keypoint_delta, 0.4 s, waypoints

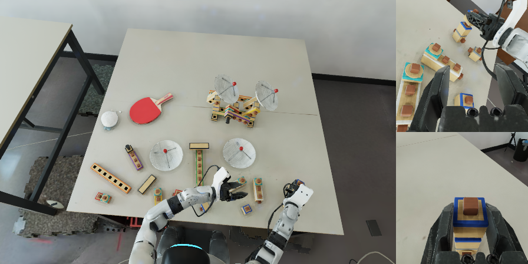R 442 952 261, 52 27 81, 84 1 -54, 31. L 187 907 225, 96 22 17, 27 -56 -79, 51. Camera 1050, 1 88 47, 100 -1 0

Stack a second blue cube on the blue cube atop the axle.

R500503500526501483474500517 L500500500501498497499503504
